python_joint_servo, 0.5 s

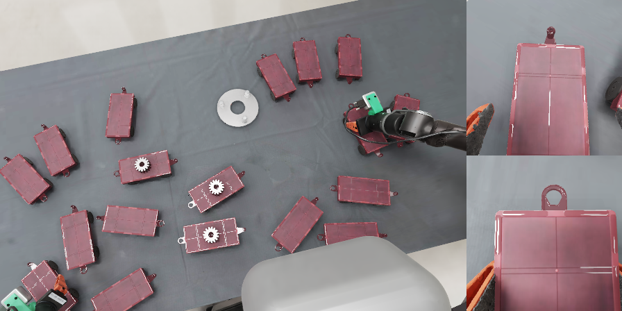R joints 15 115 -74 -44 -47 50, 478 -409 34, 50 6 -86, 13 -99 0, 75. L joints 17 76 -46 97 49 -120, 227 583 76, 55 32 -77, 50 -87 0, 98. Camera 214 82 923, 28 -8 -96, -26 -97 0
right.servo_j([0.260, 2.001, -1.288, -0.760, -0.826, 0.876])
right.gripper.move(0.075)
left.servo_j([0.290, 1.329, -0.794, 1.696, 0.861, -2.099])
left.gripper.move(0.098)

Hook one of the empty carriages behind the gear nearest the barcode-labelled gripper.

right.gripper.move(0.061)
left.servo_j([0.318, 1.348, -0.812, 1.733, 0.862, -2.132])
